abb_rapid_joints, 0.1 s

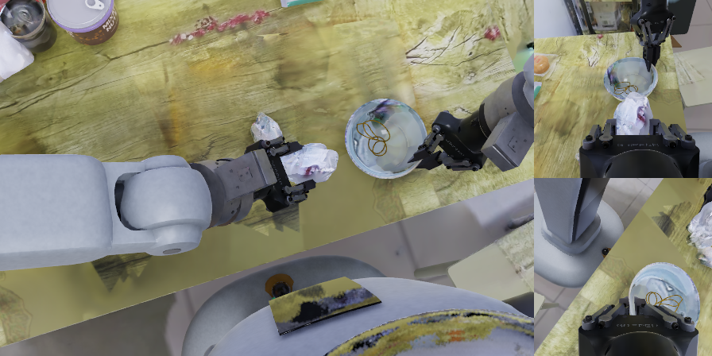R joints -125 -43 25 123 11 5 -1, 230 -237 57, 2 42 -91, 82 51 26, 9. L joints -18 -52 97 -126 -68 22 -16, 265 -79 115, 13 -64 -76, -99 -7 -11, 45. Camera 101 36 1003, 18 -6 -98, -30 -95 0
T_ROB_R: MoveAbsJ [-124.9,-42.9,24.8,122.8,11.1,5.3,-0.7], vmax, fine, tool0;
T_ROB_R: g_MoveTo 9.0;
T_ROB_L: MoveAbsJ [-17.7,-51.9,97.4,-126.4,-68.2,21.8,-16.2], vmax, fine, tool0;
T_ROB_L: g_MoveTo 44.5;

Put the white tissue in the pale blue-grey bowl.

T_ROB_R: MoveAbsJ [-125.6,-42.9,25.1,122.4,11.0,5.2,-0.5], vmax, fine, tool0;
T_ROB_R: g_MoveTo 17.5;
T_ROB_L: MoveAbsJ [-17.9,-52.0,97.7,-126.4,-68.4,21.5,-16.3], vmax, fine, tool0;
T_ROB_L: g_MoveTo 40.3;
